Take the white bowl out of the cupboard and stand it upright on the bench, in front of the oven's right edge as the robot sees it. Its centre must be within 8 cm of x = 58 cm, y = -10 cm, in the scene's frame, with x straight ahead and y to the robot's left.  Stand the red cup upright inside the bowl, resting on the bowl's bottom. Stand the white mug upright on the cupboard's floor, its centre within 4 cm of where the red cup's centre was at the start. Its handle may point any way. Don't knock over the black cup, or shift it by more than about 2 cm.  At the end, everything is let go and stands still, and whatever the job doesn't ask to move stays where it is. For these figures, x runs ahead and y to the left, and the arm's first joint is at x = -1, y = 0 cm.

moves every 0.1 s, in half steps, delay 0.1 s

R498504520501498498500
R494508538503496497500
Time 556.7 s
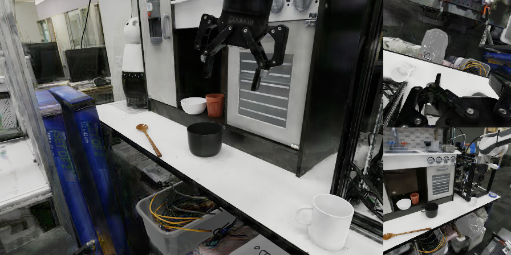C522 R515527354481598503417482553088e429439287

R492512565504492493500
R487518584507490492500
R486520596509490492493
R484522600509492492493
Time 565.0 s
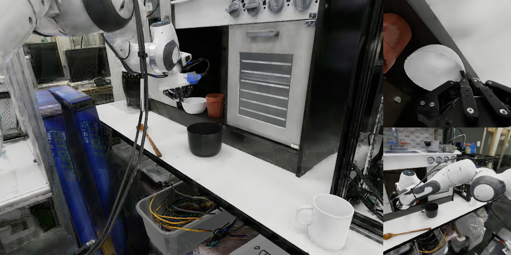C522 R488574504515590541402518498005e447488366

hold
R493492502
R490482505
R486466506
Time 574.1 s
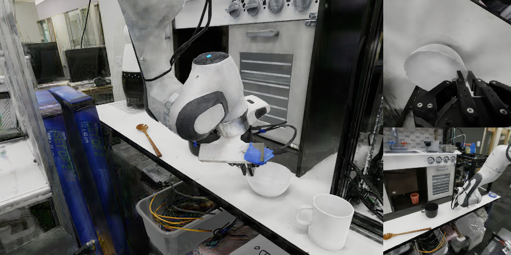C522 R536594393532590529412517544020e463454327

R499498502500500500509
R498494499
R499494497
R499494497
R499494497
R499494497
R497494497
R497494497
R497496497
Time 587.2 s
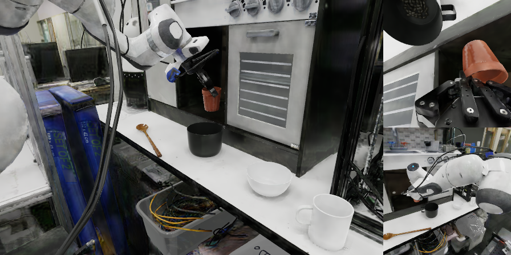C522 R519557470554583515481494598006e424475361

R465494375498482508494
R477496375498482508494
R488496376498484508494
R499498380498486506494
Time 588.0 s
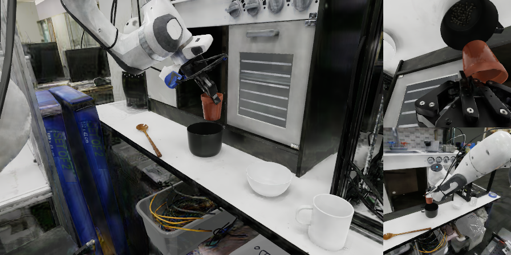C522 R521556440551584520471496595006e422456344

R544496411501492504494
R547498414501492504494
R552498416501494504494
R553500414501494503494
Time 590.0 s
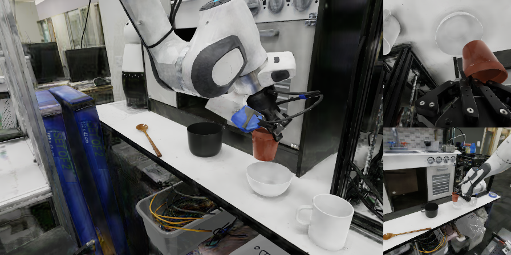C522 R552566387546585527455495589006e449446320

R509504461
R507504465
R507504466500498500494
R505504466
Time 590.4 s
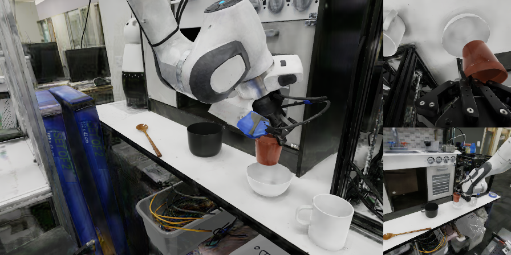C522 R553567384545584529453495588006e452445317

R507504466
R506504468
R502502473
R500502479
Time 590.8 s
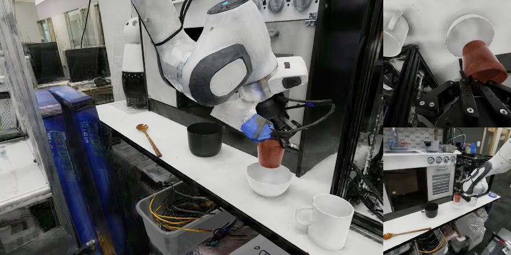C522 R554567381545584529452495588006e453445316

R500500481
R500500481
R500500481
R499500483
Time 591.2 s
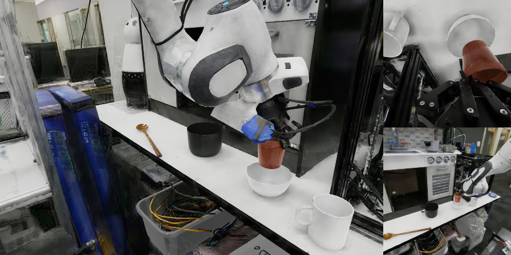C522 R554567381545584529453495588006e453445316

R499500489
R499500496
hold
hold
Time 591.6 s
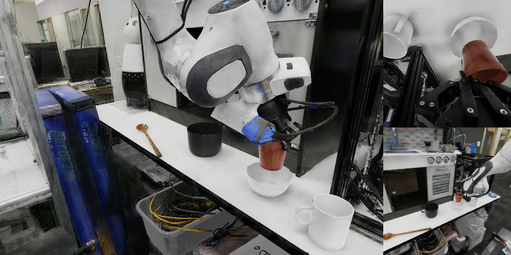C522 R554567379545584529453495588006e453445315

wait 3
R497520501
R495540503498498499494
R497560501
R502570501
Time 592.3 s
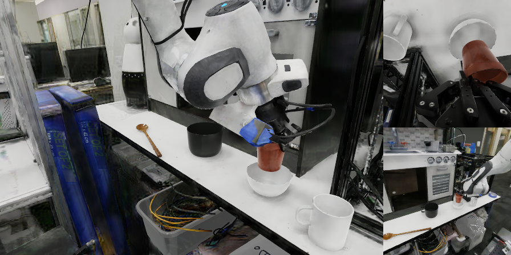C522 R552569379545584529453495588006e454445315

R506568502
R510560503
R509550505
R510540508
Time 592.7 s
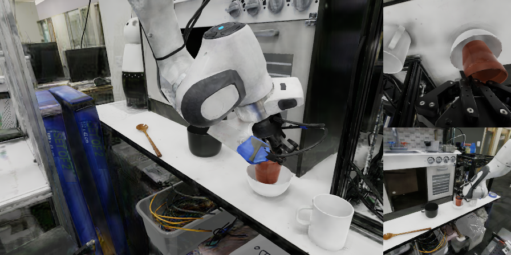C522 R551578378545585528453496588006e459448318

R512534508
R512530508
R513528511
R513528511
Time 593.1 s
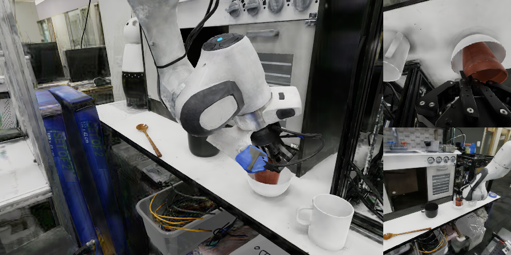C522 R551581378545585528453496588006e462450319

R513524511
R513522511
R515518511
R513516511
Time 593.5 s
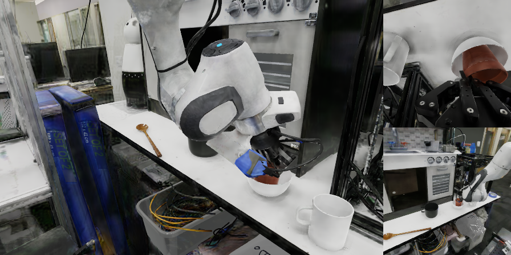C522 R551583378545585528453496588006e463451319

R513514511500498500528
R511514510500498500528
R511514510500498500527
R511514510500498500517
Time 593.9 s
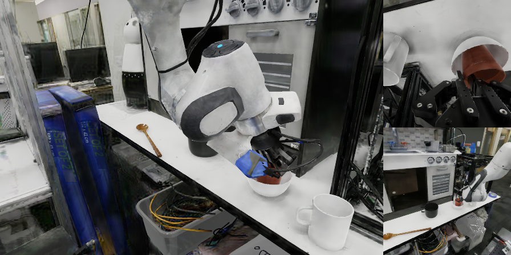C522 R551583378545585528453495588021e464451320

R511512510500498500508
R508508507
R505504504
hold
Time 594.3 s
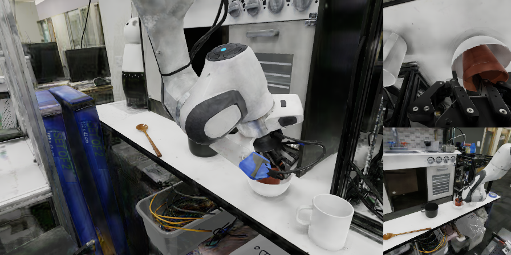C522 R553585379545585529452496587034e466452320

hold
R496496501
R496498501
R496498499
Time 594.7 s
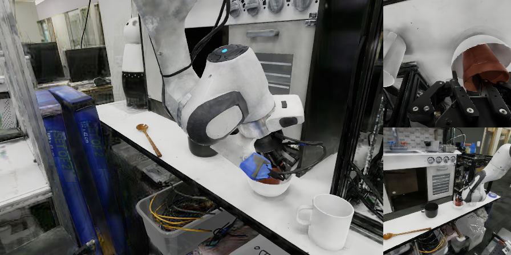C522 R553585379545585529452496588034e466453320

R496498499
R497498497
R497498497
R497498497
R497498497
R497498497
R497498497
R497498497
R497498497
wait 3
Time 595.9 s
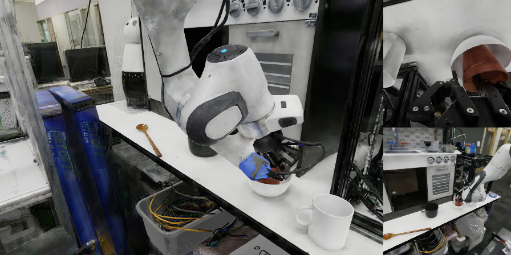C522 R553585379545585529452495588034e466453320

hold
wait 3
R496482499
R491462495
R485438487
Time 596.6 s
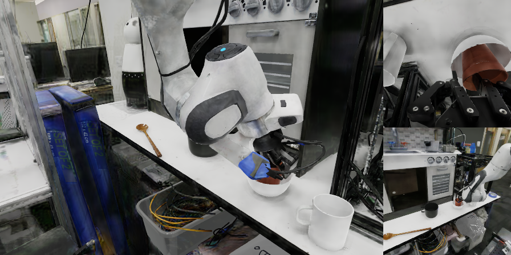C522 R553584379545584529452495588034e465452320

R478422478
R487430456497502503500
R495446437496504505500
R509472421496506507500
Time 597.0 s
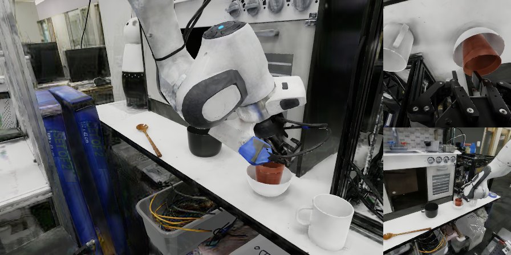C522 R552574376546584529453495588034e458447315

R521494410494506506500
R526506407494506506500
R527512410494508506500
R525512416494508506500
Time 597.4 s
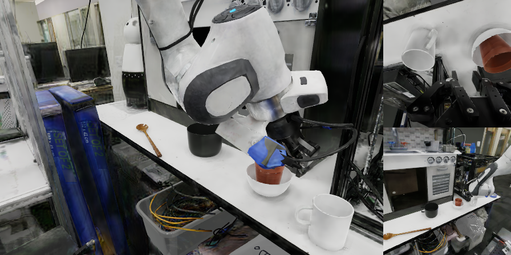C522 R556572362546585525458496591034e455445309

R522510419494510506500
R519508422496510505500
R516506425496508505500
R512506439496506505500
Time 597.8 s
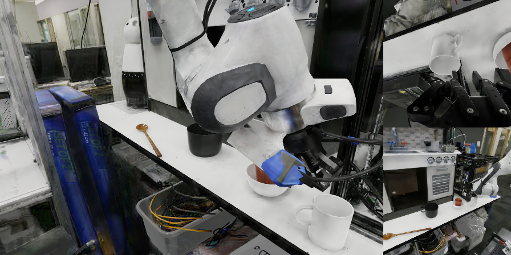C522 R560574349546587520465497594034e457444306

R508504450496504505500
R503504463497504503500
R502502467
R504502470499502504500
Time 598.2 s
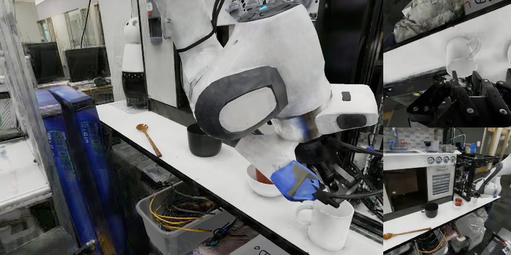C522 R561574341546587517469498595034e457444304

R504502474
R503500478499500504500
R501502484
R501502485499502504500
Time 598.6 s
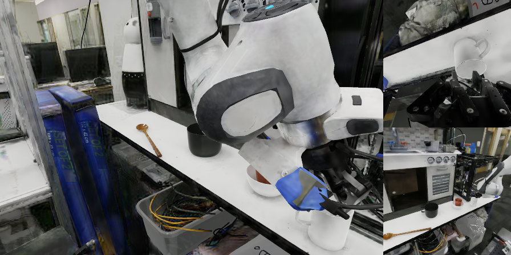C522 R562575336546588516471498596034e457444303

R501502485
R499500489
R500500494
hold
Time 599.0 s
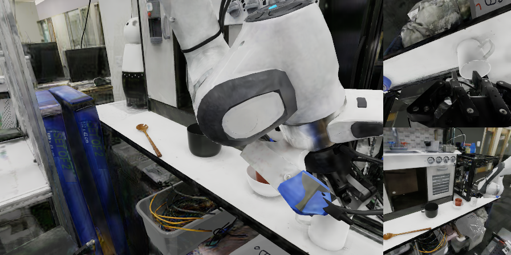C522 R563575334546588515472498596034e457444302

hold
hold
hold
hold
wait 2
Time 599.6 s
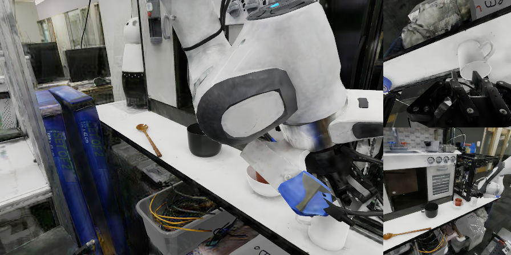C522 R562575333545588515472498596034e457444302

R503500503
R503500503
R503500503
R503502505
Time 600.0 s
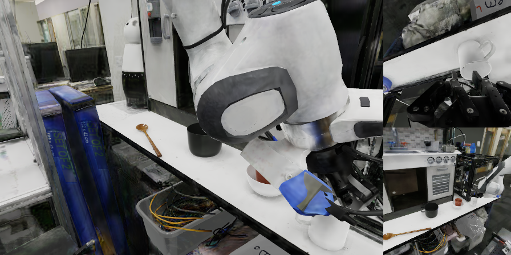C522 R562575333544588515472498596034e457444302

R503502505
R501502503
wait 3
R510516501
R519528500
R528546503
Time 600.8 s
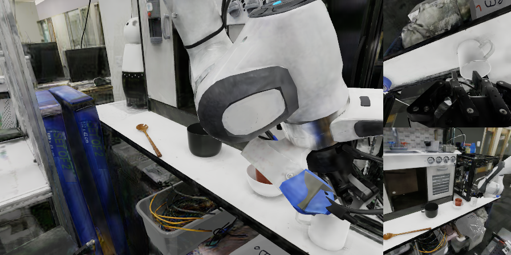C522 R563575334544588515472498596034e458445303

R536558505
R538558506
R536554505
R528538503
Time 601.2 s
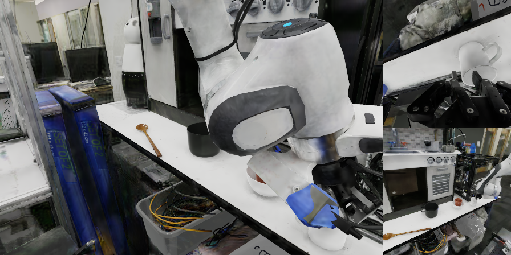C522 R566583335543589515472498596034e465448304

R523522501
R517510499
R513502500
R511500499499500496466
